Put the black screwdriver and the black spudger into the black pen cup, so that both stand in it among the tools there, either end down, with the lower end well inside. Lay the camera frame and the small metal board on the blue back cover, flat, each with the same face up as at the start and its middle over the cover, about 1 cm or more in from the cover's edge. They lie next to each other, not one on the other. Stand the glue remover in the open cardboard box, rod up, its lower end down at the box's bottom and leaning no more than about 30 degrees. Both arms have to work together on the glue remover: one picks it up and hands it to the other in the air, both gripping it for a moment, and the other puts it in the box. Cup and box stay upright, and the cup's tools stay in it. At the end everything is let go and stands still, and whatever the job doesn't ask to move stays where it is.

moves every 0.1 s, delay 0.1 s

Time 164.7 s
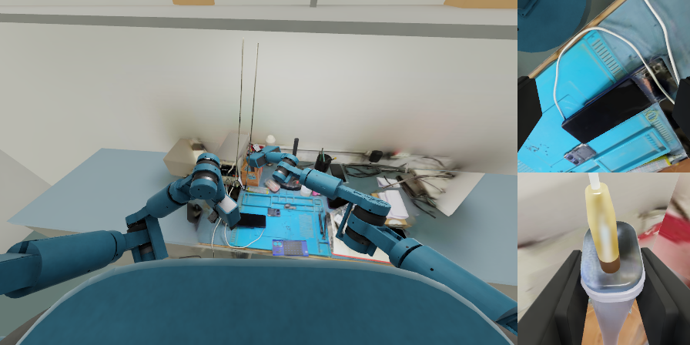C548 R489655423445550567578500563024e578609312 L470656329500600500428500570072e413625311 E500548

hold
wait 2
R500504500
R500507500
R500508499500501500490
R500508499
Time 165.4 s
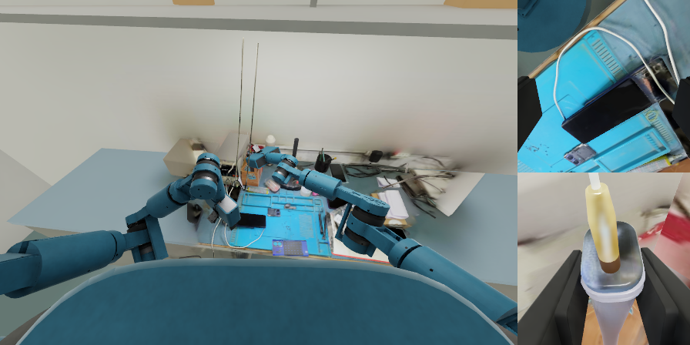C548 R489656423445549568578499563024e577609312 L470655329500600500428500570072e413625311 E500548

R499505499500500500524e503495504
R500501500500500500524e505494505
R502499501501500499514
hold
hold
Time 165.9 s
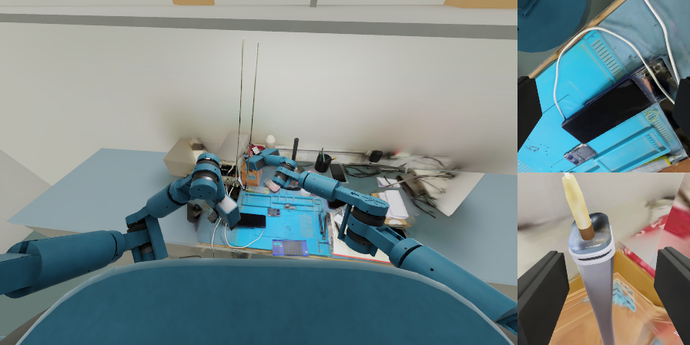C548 R488658423446549568578499563047e577609312 L470655329500600500428500570072e413625311 E500548

hold
R507490492
R513480485
R517477484500500500526
R516476483500500500526
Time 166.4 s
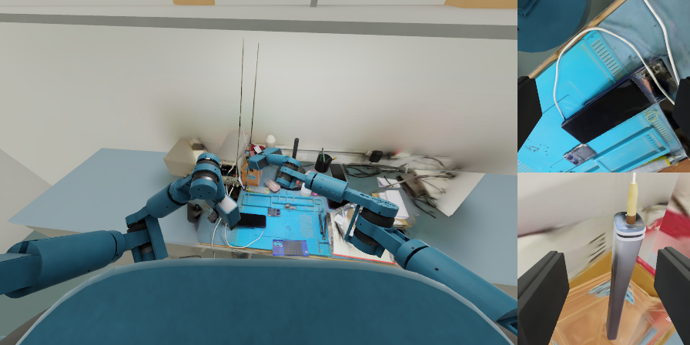C548 R491652418446550568578499563053e585611312 L470655329500600500428500570072e413625311 E500548

R509486492500500500514
R503497499
hold
hold
R501499500500501500500e500500499
R505501501497503500500e499500500
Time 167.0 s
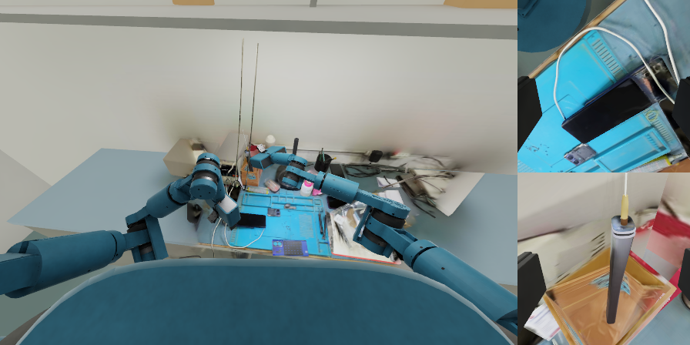C548 R495648415446550568578500563073e592613313 L470655329500600500428500570072e413625311 E500548

R509504502494505499500e497498501
R513505501492508499500e497496502
R516506499490510499500e496495502
R520509496487511498500e495494503
R521509491485512497500e493493503
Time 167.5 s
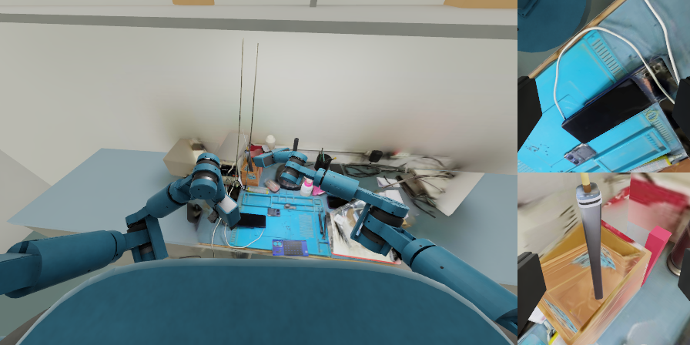C548 R503653414457562566586506550073e591611313 L470655329500600500428500570072e413625311 E500548

R521508487484512497500e493493503
R522509481483512497500e493492504
R521508476482512496500e493492504
R521506470481511495500e491492504
R520503465481510495500e492492503
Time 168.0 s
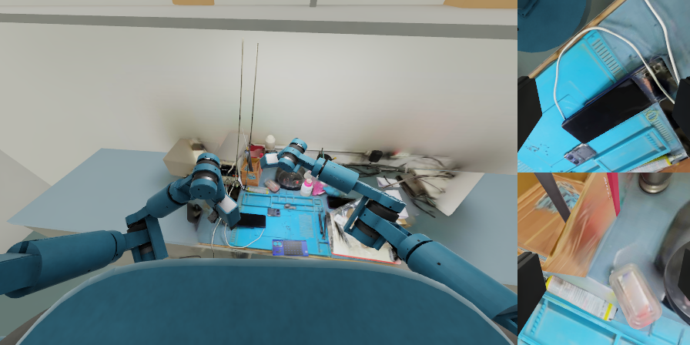C548 R515659403475584549596513526073e587608315 L470655329500600500428500570072e413625311 E500548

R519500463482510494500e493492503
R519498461483508493500e493492503
R517495461483507494500e493493502
R515492463485506494500e493494502
R513490466487504494500e495494502
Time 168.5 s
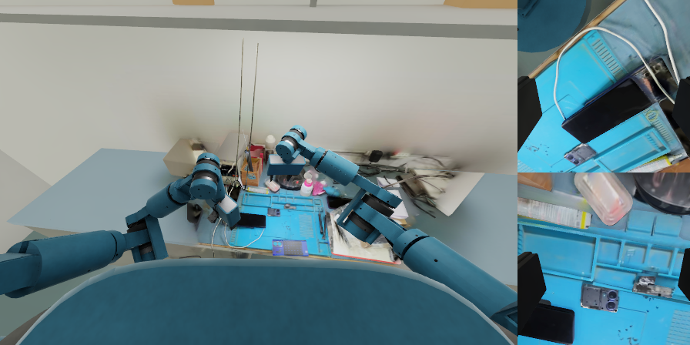C548 R525659382492598519600507506073e584604317 L470655329500600500428500570072e413625311 E500548

R513491471489503495500e496495502
R510491477491503496500e497497501
R508493484494502497500e497497501
R504495492497501498500e498498500
R502498497e499499500
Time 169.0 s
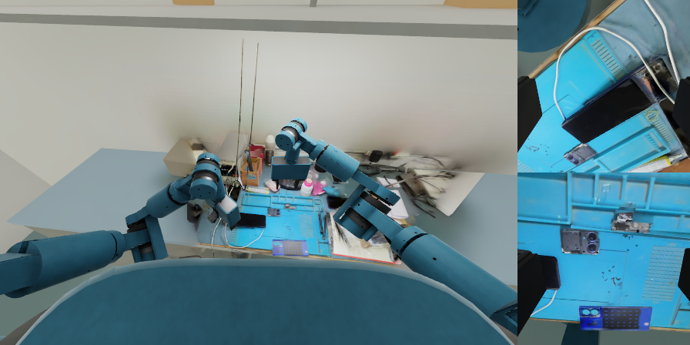C548 R531655368500600501600500501073e582602318 L470655329500600500428500570072e413625311 E500548

hold
hold
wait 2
R497508499e499501499
R487529495e496505496
R478553490499501500500e492508493
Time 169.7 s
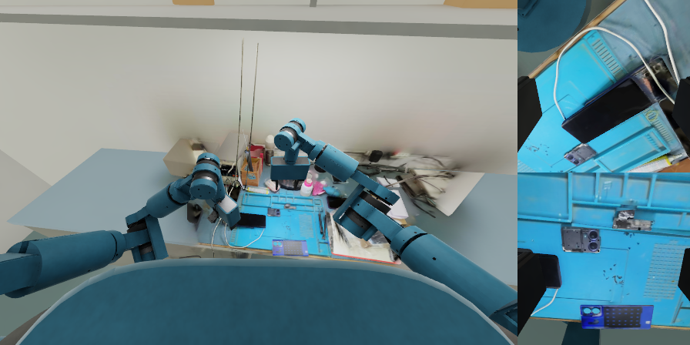C548 R529657368500600501600500501073e581602317 L470655329500600500428500570072e413625311 E500548

R477568487499503499500e489510491
R482570486500504499500e489512489
R489559486e491512490
R496537491500502499500e495507494
R499513497e498502498
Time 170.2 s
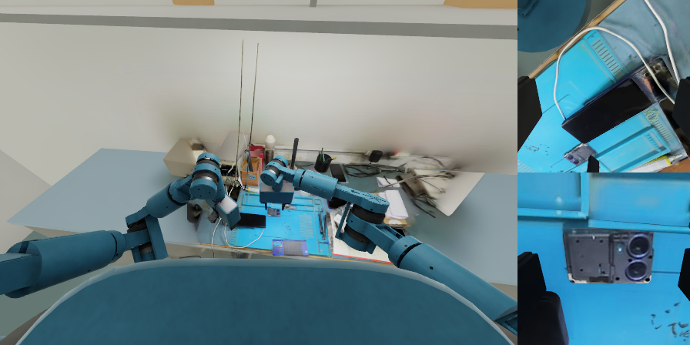C548 R519690362500600500600500496073e576607313 L470655329500600500428500570072e413625311 E500548

hold
hold
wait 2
R500501500
R500502500
R501502500
